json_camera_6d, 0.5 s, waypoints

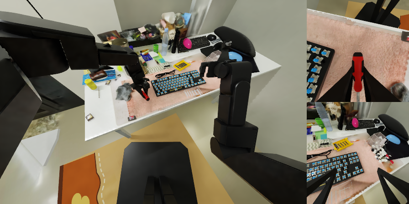R 303 -181 453, 10 -43 90, 99 -4 -13, 99. L -53 -41 523, 30 78 56, -81 51 -29, 21. Base. Camera 447, 0 -50 -86
{"right": {"position": [0.303, -0.181, 0.453], "rotation": [-0.092, -0.903, -0.420, 0.990, -0.040, -0.132], "gripper": 0.099}, "left": {"position": [-0.053, -0.041, 0.523], "rotation": [0.509, 0.364, -0.780, -0.808, 0.515, -0.287], "gripper": 0.021}, "base": [0.000, 0.000, 0.000]}

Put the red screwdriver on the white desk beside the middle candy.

{"right": {"position": [0.303, -0.181, 0.453], "rotation": [-0.092, -0.903, -0.420, 0.991, -0.039, -0.132], "gripper": 0.099}, "left": {"position": [-0.055, -0.046, 0.501], "rotation": [0.511, 0.349, -0.786, -0.810, 0.502, -0.303], "gripper": 0.000}, "base": [0.000, 0.000, 0.000]}
